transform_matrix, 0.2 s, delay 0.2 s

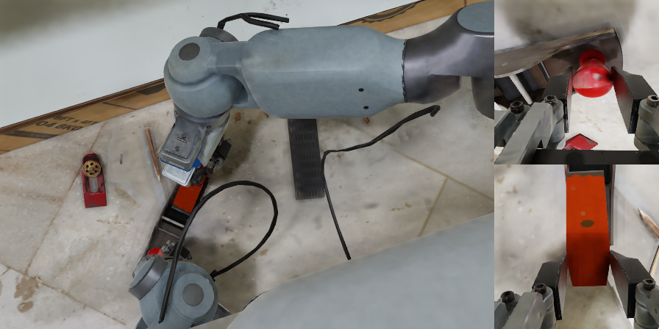R 306 71 75, -19 15 -97, 66 75 -1, 34. L 187 179 31, 25 14 -96, -56 83 -3, 30. Camera 115 49 1191, 15 -5 -99, -30 -95 0
right matrix: -0.729 0.659 -0.186 0.306 0.642 0.752 0.151 0.071 0.239 -0.010 -0.971 0.075; gripper: 0.034
left matrix: -0.793 -0.555 0.252 0.187 -0.539 0.831 0.136 0.179 -0.285 -0.028 -0.958 0.031; gripper: 0.030

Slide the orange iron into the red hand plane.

right matrix: -0.729 0.660 -0.181 0.307 0.644 0.751 0.143 0.078 0.230 -0.012 -0.973 0.073; gripper: 0.000
left matrix: -0.797 -0.554 0.243 0.185 -0.537 0.832 0.137 0.179 -0.278 -0.021 -0.960 0.029; gripper: 0.000
